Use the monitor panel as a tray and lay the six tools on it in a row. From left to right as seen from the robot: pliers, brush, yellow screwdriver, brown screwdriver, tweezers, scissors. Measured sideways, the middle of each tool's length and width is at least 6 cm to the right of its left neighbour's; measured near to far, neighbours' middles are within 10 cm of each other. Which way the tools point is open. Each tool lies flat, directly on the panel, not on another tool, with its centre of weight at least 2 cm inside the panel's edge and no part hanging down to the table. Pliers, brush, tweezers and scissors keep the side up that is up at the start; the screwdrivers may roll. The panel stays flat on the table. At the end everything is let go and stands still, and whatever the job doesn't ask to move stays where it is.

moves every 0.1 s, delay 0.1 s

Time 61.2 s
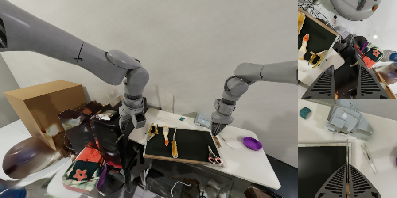C530 R596639382500600506599501484004e605531305 L474612366485595528411500454072e426486303 E500530

R437490484500504500496
R438495484501504500496
R443499485501503500496e498494501
R454504487e495500505
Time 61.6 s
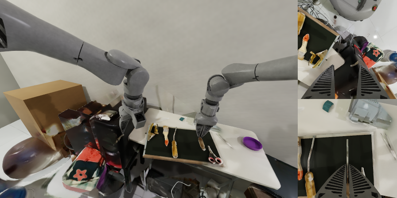C530 R571636375500600506598501479004e608524303 L474612366485595528411500454072e426486303 E500530

R462510488500502500496
R475516490
R482517493
R491516495
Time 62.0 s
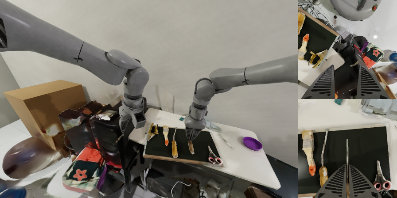C530 R558639372501600507597501477004e606524305 L474612366485595528411500454072e426486303 E500530

R494515497
R498512499
R500510500
R501507500
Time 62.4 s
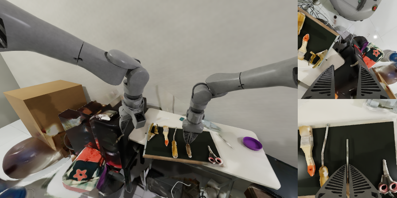C530 R556644371500600506597501477004e604526306 L474612366485595528411500454072e426486303 E500530

R501506500
R501505500
R501504500
R501503500
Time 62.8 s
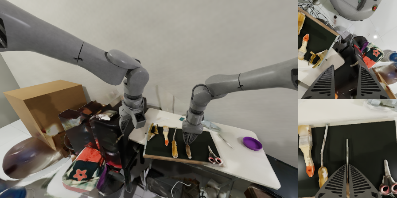C530 R556645371500600506597501477004e604527306 L474612366485595528411500454072e426486303 E500530

R501502500
R502502500
R501502500
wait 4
R501500500500500500524
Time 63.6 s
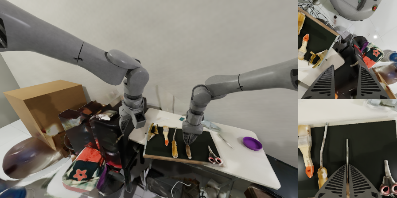C530 R556646371500600506597501477004e604527306 L474612366485595528411500454072e426486303 E500530

R500500500500500500524
R500500500500500500518
hold
hold
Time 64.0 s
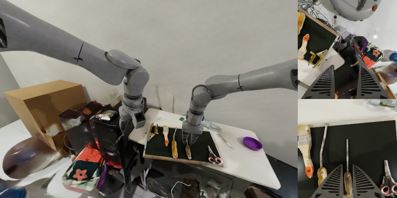C530 R556646371500600506597501477026e604527306 L474612366485595528411500454072e426486303 E500530

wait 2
R501488500
R502476500
R518468502500497500500
R534467504500494500500
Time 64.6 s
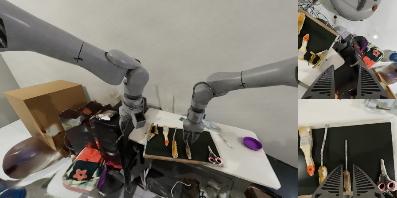C530 R558641371501600506597501478026e606525305 L474612366485595528411500454072e426486303 E500530

R554481507500490499500
R562495508500487499500
R567503505499487499500
R566505503499487499500
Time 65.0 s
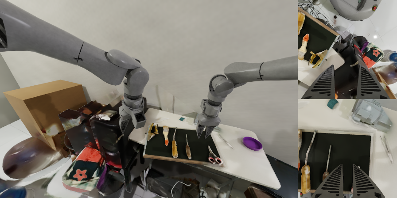C530 R579635374501600507600499493026e610524301 L474612366485595528411500454072e426486303 E500530

R565506502499488499500
R564507500498488500500
R557507499498489500500
R554506499498490499500
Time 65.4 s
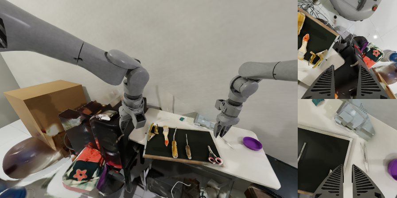C530 R605637376502600508599497512026e613529299 L474612366485595528411500454072e426486303 E500530

R543504500499492500500
R531502502500494500500
R514500503500497500500
R503497504
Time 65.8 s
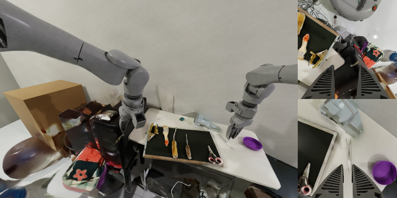C530 R621639375502600506597497522026e613530298 L474612366485595528411500454072e426486303 E500530

R499498503
hold
hold
R502508504499500501500
R503518506497500503500
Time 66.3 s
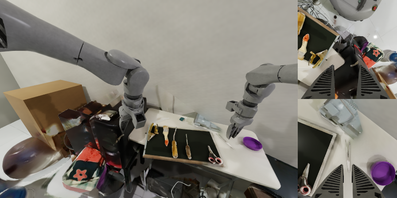C530 R622639377501600506597497523026e612531299 L474612366485595528411500454072e426486303 E500530

R502528505497500502500
R501531503
R500527500
R499521498
